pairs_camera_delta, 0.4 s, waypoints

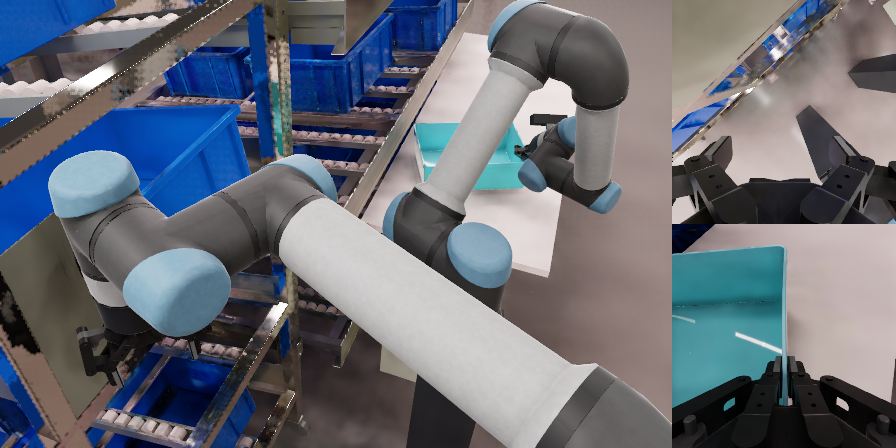R 539 -192 1648, -7 9 99, 100 3 7, 5. L -223 175 725, 0 74 67, 89 -30 33, 85. Camera 1011, 0 -76 -65

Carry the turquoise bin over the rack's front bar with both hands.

R: position x=+19 y=-25 z=-88 rotation rx=-4.7 ry=+0.1 rz=-0.1 grip=-5 | L: position x=+0 y=+0 z=+0
